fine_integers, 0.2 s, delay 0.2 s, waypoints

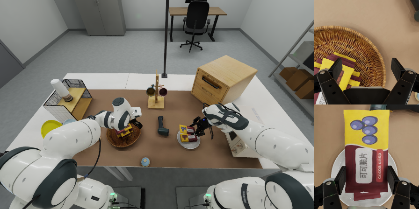R 391 -231 116, 2 58 -82, 100 -2 1, 66. L 442 193 105, 15 -14 -98, -58 -82 3, 87. Camera -81 17 964, 65 1 -76, 1 -100 -1
39144,-23107,11586,-18877,-18586,-6084,6588,44233,19296,10533,28971,-9118,2789,8690

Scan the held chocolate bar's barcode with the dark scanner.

40298,-21626,14436,-18101,-17344,-7547,2599,45921,14070,10392,30402,-6009,1631,8738
